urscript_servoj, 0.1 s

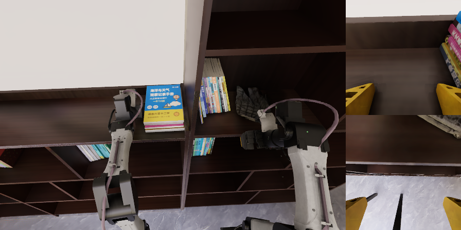R joints -12 76 98 -83 -6 -11, 278 -257 31, 49 1 -87, 3 -100 0, 94. L joints 6 98 87 -14 7 3, 523 257 11, 91 -1 -42, -1 -100 -1, 75. Camera -69 74 597, 66 -1 -75, -4 -100 -3
servoj([-0.2028, 1.3323, 1.7064, -1.4437, -0.1019, -0.1972]) # right
rq_move(0) # right
servoj([0.1084, 1.7060, 1.5102, -0.2427, 0.1139, 0.0534]) # left
rq_move(53) # left

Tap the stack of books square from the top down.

servoj([0.0567, 1.7130, 1.5173, -0.2477, 0.1385, 0.0449]) # left
rq_move(51) # left
